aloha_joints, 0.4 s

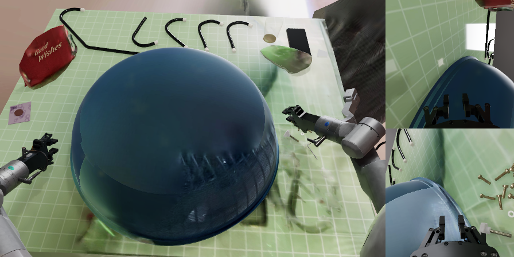R joints 29 8 -16 -74 94 30 -40, 632 -66 76, 69 43 -58, -29 -57 -77, 22. L joints -12 46 -26 -53 -122 56 32, 474 611 81, 83 -15 -53, 53 -10 84, 23. Camera 17 187 858, 57 4 -82, 6 -100 0
[-0.214, 0.800, -0.456, -0.919, -2.125, 0.972, 0.553, 0.32, 0.506, 0.148, -0.283, -1.293, 1.645, 0.530, -0.702, 0.31]

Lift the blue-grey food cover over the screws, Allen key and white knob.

[-0.094, 0.766, -0.463, -1.084, -2.126, 0.817, 0.556, 0.31, 0.513, 0.086, -0.248, -1.242, 1.667, 0.455, -0.697, 0.32]
